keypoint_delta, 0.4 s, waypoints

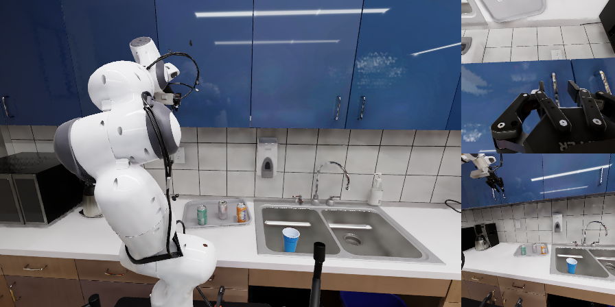R -279 69 1023, 5 68 73, -100 -1 7, 46. Camera 736, 0 27 96, 100 0 0

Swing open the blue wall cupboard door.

R499494536497498502506499501
